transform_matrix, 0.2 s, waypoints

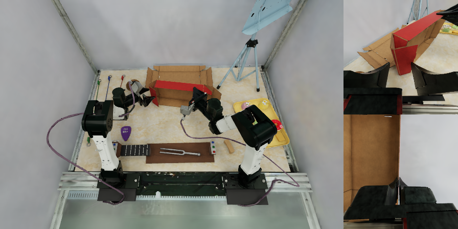R 439 -80 171, 79 61 -3, 3 1 100, 3. L 464 166 111, 57 -82 -6, -82 -57 -4, 64. Camera -162 0 960, 50 4 -87, 1 -100 -4
right matrix: -0.607 0.027 0.795 0.439 0.795 0.013 0.606 -0.080 0.006 1.000 -0.029 0.171; gripper: 0.003
left matrix: 0.004 -0.821 0.571 0.464 -0.071 -0.569 -0.819 0.166 0.997 -0.037 -0.061 0.111; gripper: 0.064

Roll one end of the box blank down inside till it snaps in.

right matrix: -0.595 0.044 0.803 0.445 0.804 0.015 0.595 -0.086 0.014 0.999 -0.044 0.163; gripper: 0.000
left matrix: 0.055 -0.834 0.549 0.459 -0.071 -0.552 -0.831 0.150 0.996 0.006 -0.090 0.091; gripper: 0.057
